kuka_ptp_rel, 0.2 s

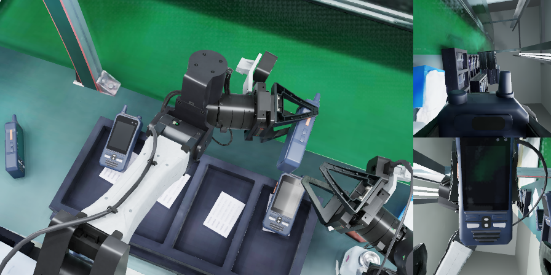R joints 0 98 43 79 -67 111, 373 -52 264, 35 92 16, 8 14 -99, 90. L joints -7 106 81 10 63 -69, 462 -1 273, 31 -94 -12, -7 -15 99, 54. Camera 85 31 949, 39 14 -91, 34 -94 0

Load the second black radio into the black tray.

R: PTP_REL {A1 -0.07, A2 0.01, A3 -0.07, A4 0.14, A5 -0.05, A6 0.07}
R: GRIP(91.7)
L: PTP_REL {A1 0.10, A2 0.09, A3 0.13, A4 -0.09, A5 0.10, A6 0.06}
L: GRIP(33.7)
